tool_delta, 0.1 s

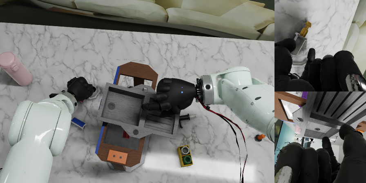R 51 818 241, -45 73 -52, 88 28 -38, 36, tips 10 -126 190, 9 -169 188, -10 -138 116, 10 -132 107, 20 -121 92. L -232 1081 398, -21 97 14, 56 0 83, 40, tips -9 130 194, -5 180 199, -10 135 108, 3 134 100, 19 124 93. Camera 1122, 0 94 34, 100 0 0

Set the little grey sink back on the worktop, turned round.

R500493508492503497499t500500500i500499500r500500500 L500500500500500500502t501500500i501499500
